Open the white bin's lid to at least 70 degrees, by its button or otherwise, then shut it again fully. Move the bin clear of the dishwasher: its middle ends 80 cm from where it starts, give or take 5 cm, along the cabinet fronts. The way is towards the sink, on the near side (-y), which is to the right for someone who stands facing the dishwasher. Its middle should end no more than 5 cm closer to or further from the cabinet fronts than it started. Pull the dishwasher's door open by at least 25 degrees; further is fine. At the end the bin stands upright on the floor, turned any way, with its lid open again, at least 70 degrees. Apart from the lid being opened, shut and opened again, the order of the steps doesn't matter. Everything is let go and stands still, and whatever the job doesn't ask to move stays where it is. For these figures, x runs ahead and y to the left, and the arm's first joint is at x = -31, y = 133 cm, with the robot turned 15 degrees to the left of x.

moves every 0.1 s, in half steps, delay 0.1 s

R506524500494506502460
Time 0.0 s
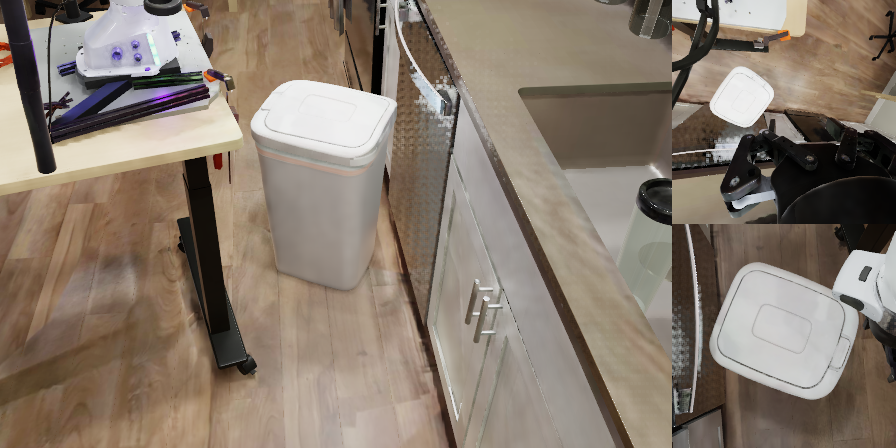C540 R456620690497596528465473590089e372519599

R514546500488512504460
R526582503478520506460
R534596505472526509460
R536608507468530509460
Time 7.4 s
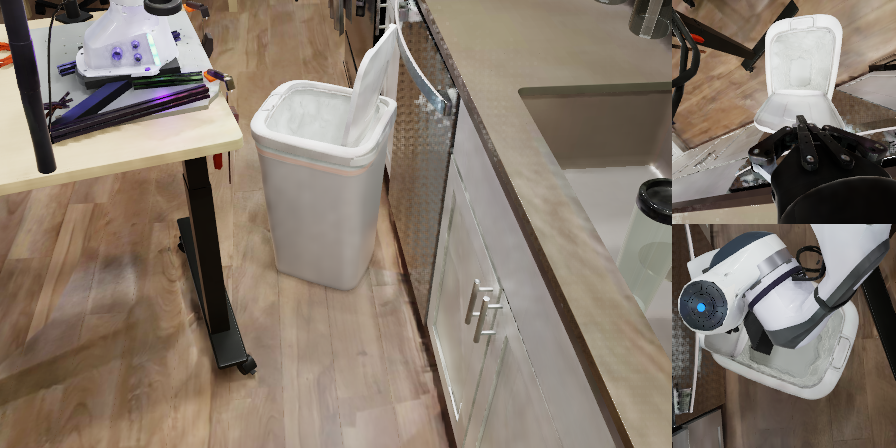C540 R518679658495598482534519592000e443535631

R566514409504500494500
R562516413504500494500
R545512437502500494500
R531508455
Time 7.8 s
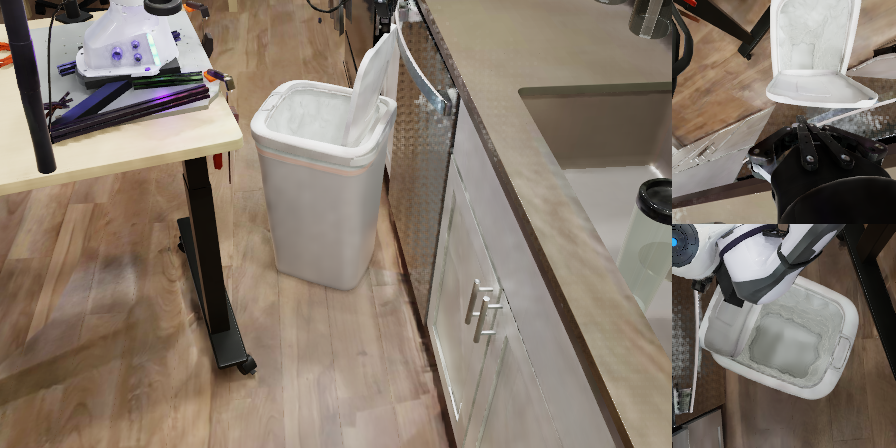C540 R532681639500599485535514593000e448537625

R512502484
R504498494
hold
hold
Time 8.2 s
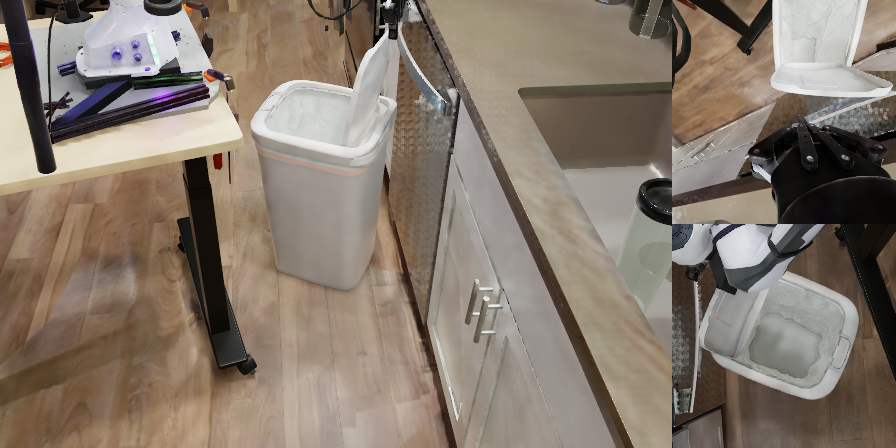C540 R535682635501599485535514593000e450539624

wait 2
R496526500
R496554500
R498582500
R500586500
R486562506
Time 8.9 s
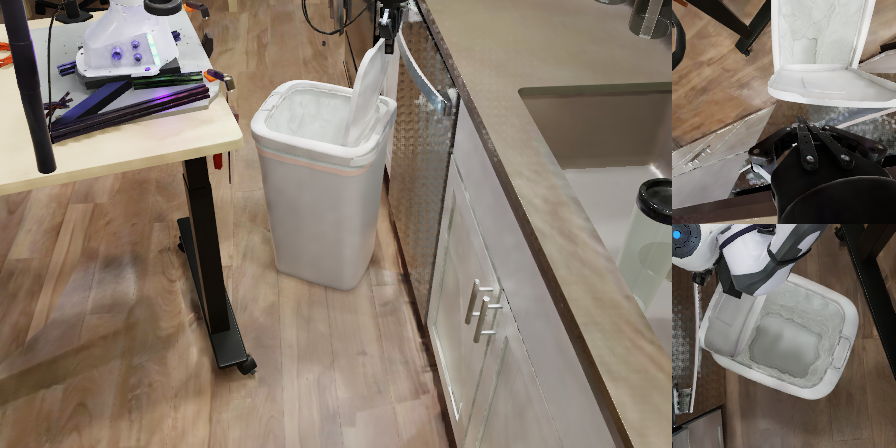C540 R533694635500599485535514593000e454544626

R472540513
R447512525
R431498530498500500500
R413490540498500504500
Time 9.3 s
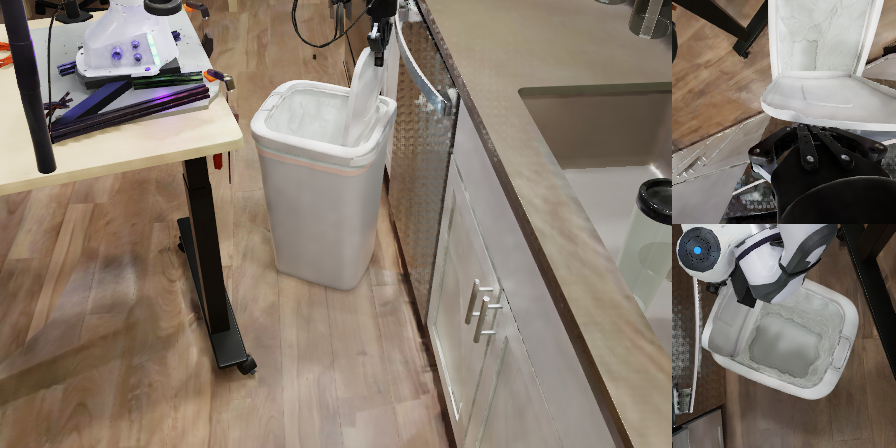C540 R526701639500599485535514593000e456547630

R409490546
R407504552496500506500
R405518554494500508500
R413536558494500510500
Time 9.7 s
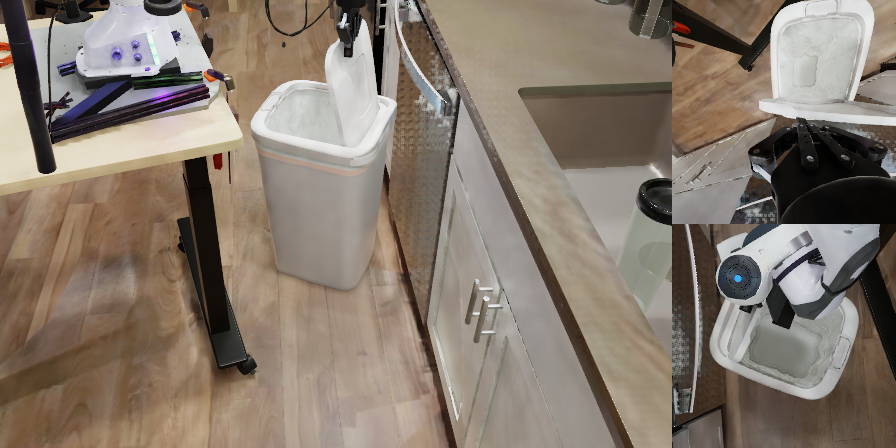C540 R506701649496598483534518592000e449542636

R419544558494500510500
R425558556494500512500
R431564558494500512500
R441574557494500512500
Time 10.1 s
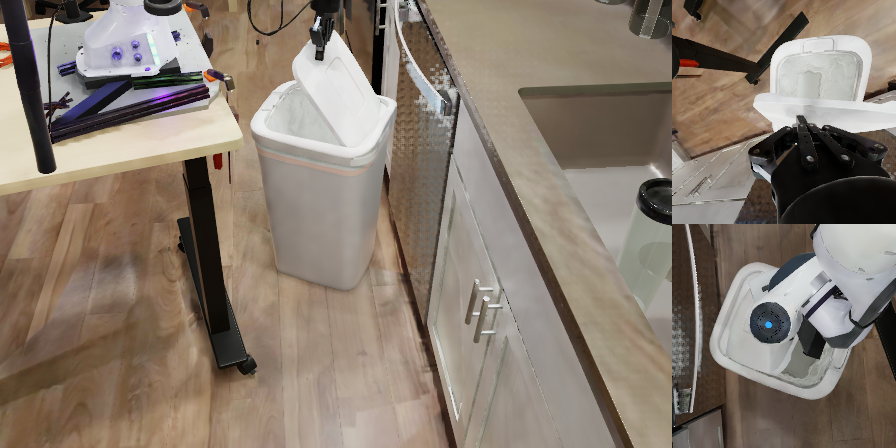C540 R488710661488597478532525591000e448547645

R449580553494500512500
R459584547494502512500
R467584545494502512500
R477580537494500510500
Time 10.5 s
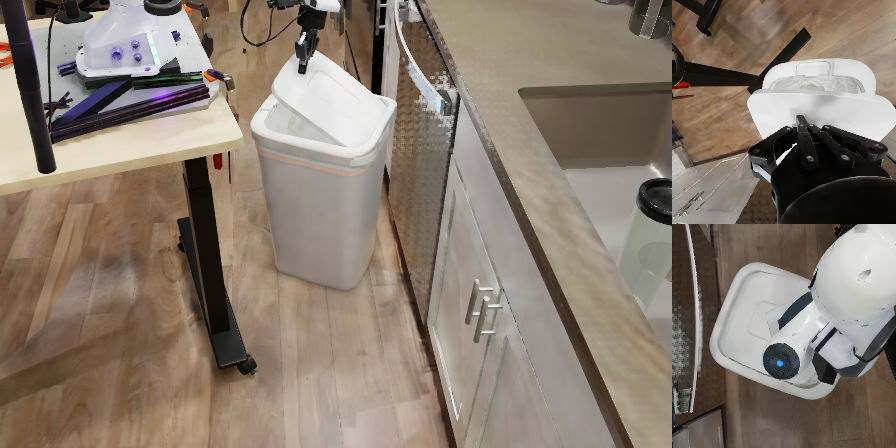C540 R477727671480594474530532590000e451561655

R485576534496500508500
R491566524496500506500
R496558516
R500548510
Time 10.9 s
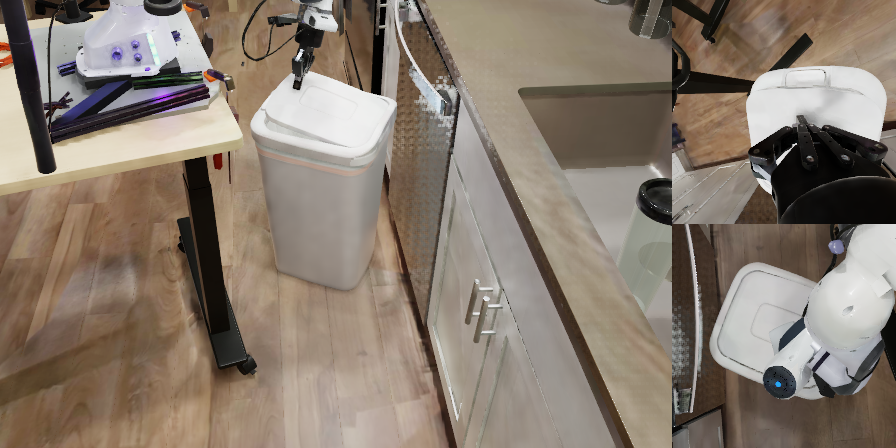C540 R474742677475592470528536589000e454576660

R498546506
R492504504
R488464502
R466444505
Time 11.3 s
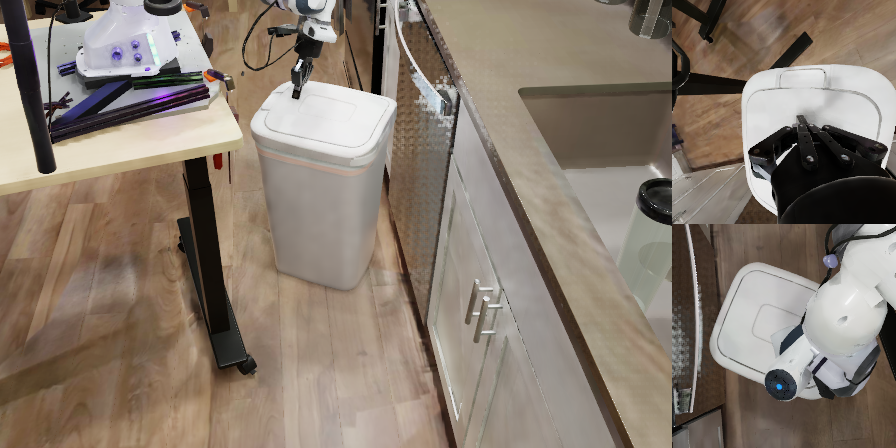C540 R472747678474592470527536589000e454581662

R444458509
R424490514
R420500520
R432498516
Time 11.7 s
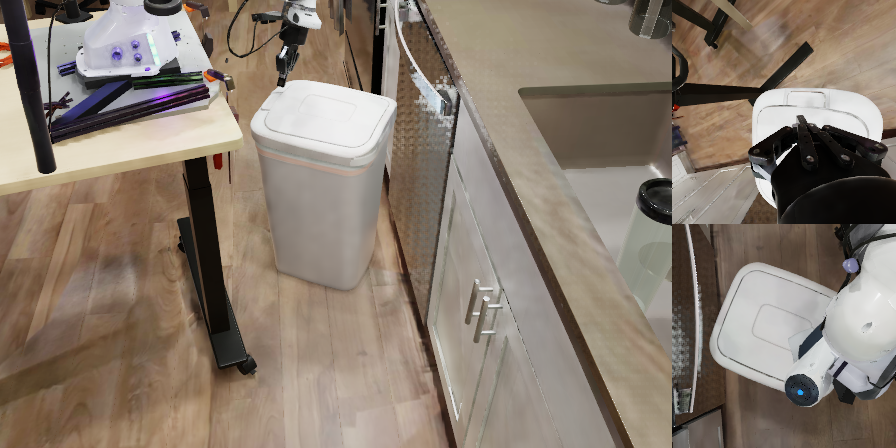C540 R460740680474592470527537589000e449573664

R446496513
R476498505
R494500502
R504500500
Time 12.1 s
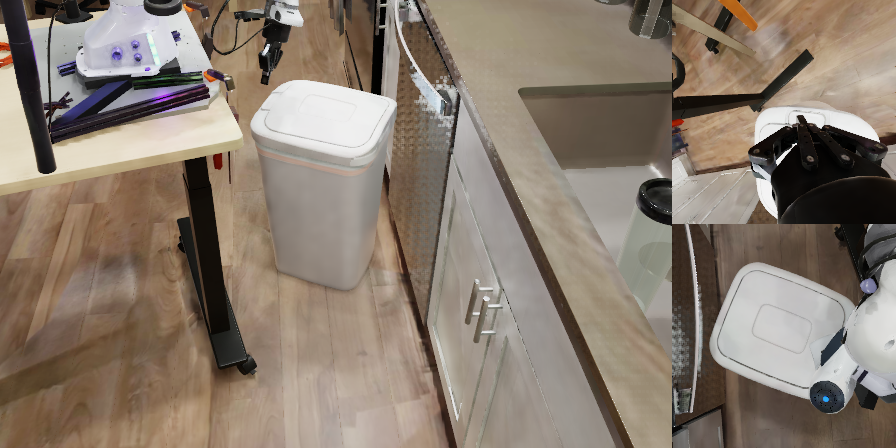C540 R451740682475592470527537589000e445571667

hold
hold
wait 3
R500528500
R500554498
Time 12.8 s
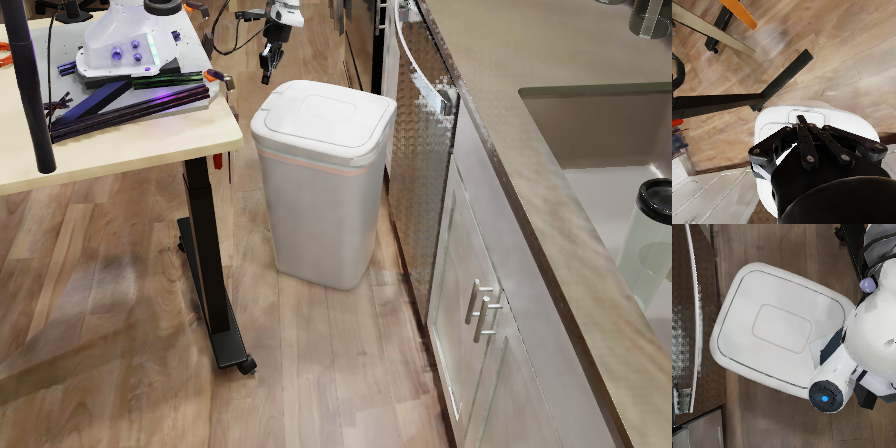C540 R451740682475592470528536589000e445572667

R502568498
R504556500
R504534502
R502528502
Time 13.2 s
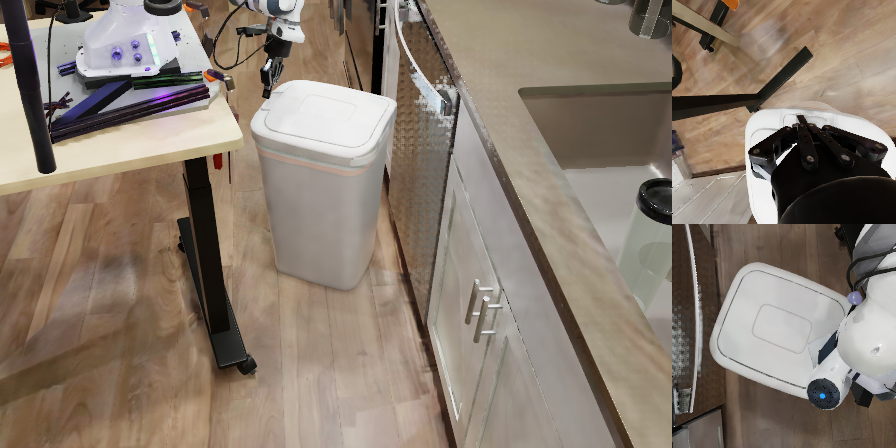C540 R451751682474592471528536589000e447582669

R500530498
R502530500
R502524500
R502524500
